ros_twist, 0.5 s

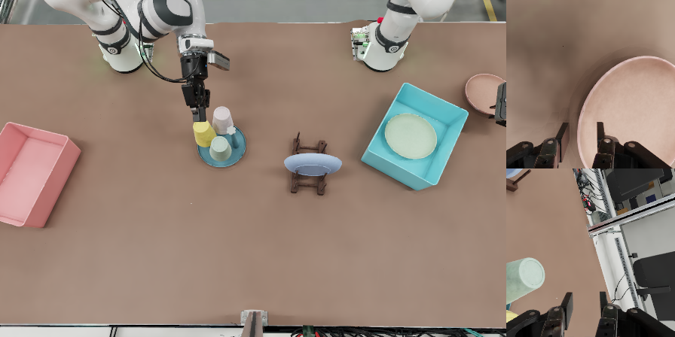R 422 -153 252, 90 7 -43, 44 -26 86, 32. L 277 902 37, -34 4 -94, -93 10 35, 31. Camera 866 22 1032, -34 -2 -94, -1 100 -2

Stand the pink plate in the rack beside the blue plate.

right_twist: {linear: {x: 0.001, y: -0.001, z: 0.001}, angular: {x: 0.00, y: 0.00, z: 0.00}}
right_gripper: {position: 0.032}
left_twist: {linear: {x: -0.004, y: 0.000, z: -0.003}, angular: {x: 0.00, y: 0.00, z: 0.00}}
left_gripper: {position: 0.031}
